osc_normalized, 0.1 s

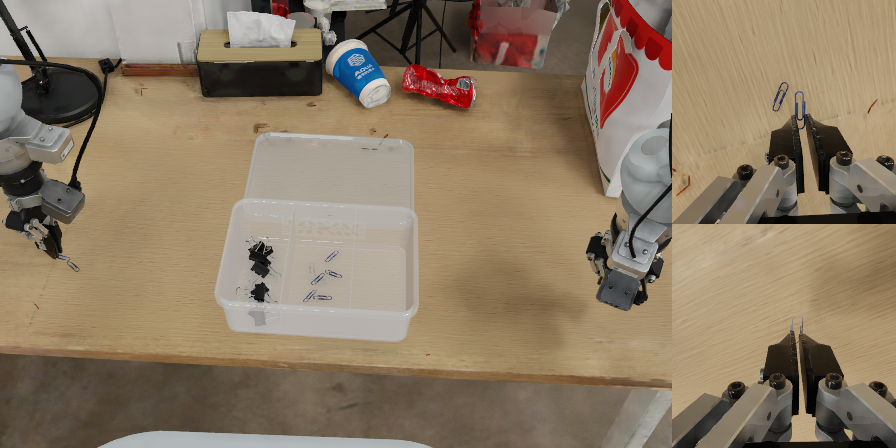R 615 -387 51, 23 -11 -97, 43 90 0, 6. L 644 406 51, 1 0 -100, -97 23 -1, 6. Camera 8 -15 865, 66 1 -75, 4 -100 1

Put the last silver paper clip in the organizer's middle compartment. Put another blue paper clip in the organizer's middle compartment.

[-0.001, 0.003, 0.002, -0.001, 0.001, -0.012, 1.00, -0.009, -0.062, 0.017, 0.000, 0.000, 0.000, 1.00]
